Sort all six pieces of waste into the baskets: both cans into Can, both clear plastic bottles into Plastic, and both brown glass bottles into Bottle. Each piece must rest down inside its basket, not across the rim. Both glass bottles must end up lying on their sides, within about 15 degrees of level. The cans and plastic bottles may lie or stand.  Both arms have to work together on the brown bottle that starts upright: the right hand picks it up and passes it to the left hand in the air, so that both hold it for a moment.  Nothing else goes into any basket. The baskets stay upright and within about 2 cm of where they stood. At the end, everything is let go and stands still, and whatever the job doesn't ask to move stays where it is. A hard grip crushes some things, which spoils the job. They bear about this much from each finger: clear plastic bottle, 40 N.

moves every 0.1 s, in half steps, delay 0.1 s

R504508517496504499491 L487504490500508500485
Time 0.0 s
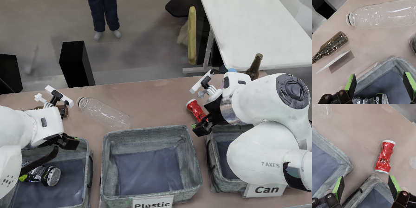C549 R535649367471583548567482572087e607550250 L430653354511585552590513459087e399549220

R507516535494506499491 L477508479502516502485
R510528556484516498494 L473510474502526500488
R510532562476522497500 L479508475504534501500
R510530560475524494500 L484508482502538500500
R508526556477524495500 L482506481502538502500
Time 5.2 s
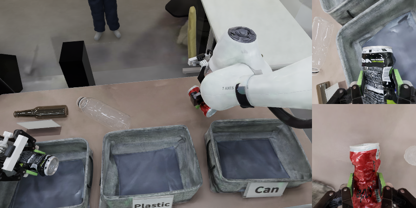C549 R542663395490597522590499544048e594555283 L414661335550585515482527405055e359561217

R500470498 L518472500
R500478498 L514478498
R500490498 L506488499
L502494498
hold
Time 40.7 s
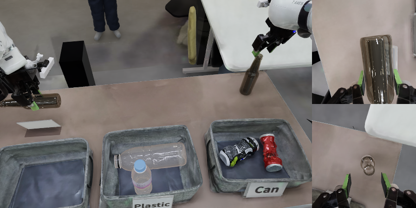C549 R596634430488595529593500537063e602558292 L397655388519598492508491401053e406564275

R502548514 L524480441508500501490
R499546508 L527490437510498501490
R499534506 L527496439510498499490
R499522504 L524498441512498502490
R498518502 L527500437514498502490
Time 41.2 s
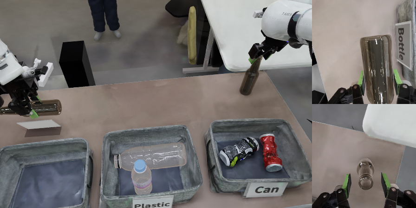C549 R596643432488595529593500537063e602560296 L403651374518598499508497400053e404555259

R500514502500500500460 L529500433514498502490
R500510502500500500460 L529502435514498502490
R500504502500500500460 L527504437514498502490
R500500502500500500460 L529510437514498502490
R500500502500500500461 L527516437514498502490
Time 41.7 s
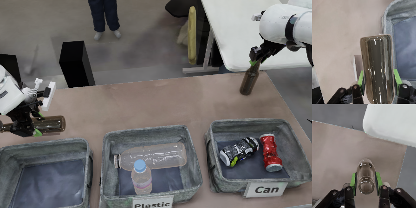C549 R596646432488595529593500537030e601560297 L411651356517598511510510401053e398549236

R500500500500500500470 L524518447512498502490
R500500500500500500472 L520524454512498502490
R500500500500500500472 L516528460512498502490
R500482500500500500472 L515540464512498502490
R500462500 L515544466512498502490
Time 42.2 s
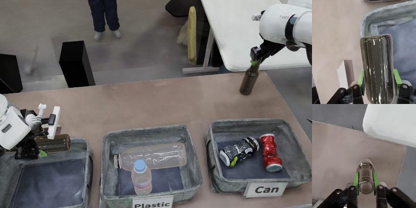C549 R596645432488595529593500537029e601560297 L416657345516597520511519402053e394549223

R495452495 L509550477512498502490
R489456488 L508556483510498501490
R469472476500502502490 L506562489508500501490
R450476467499502504490 L505562497506500501490
R441480458497502508490 L504554501
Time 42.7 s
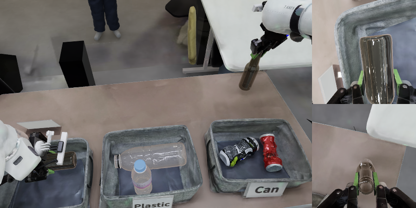C549 R591636430487595529593502537029e602558293 L419671339514595528512526404053e394549223

R445482458497502510490 L500544502
R447486460496502514490 L501530504
R443488460496502518490 L499524504
R441486458493502519490 L500514502502500498514
R443488460493504521490 L500508502502500498512
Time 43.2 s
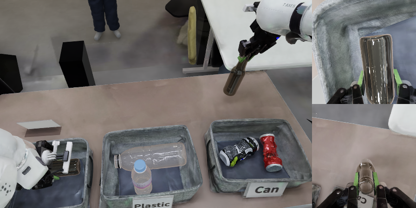C549 R576633420476594525593514535029e601555285 L419681339514595529512527404053e397549232

R443488460495504522490 L500502502500500500512
R441488460495502522490 L500502502500500500505
R443488460495502520490
R443488460493504521490
R441488460493504521490 L499482494
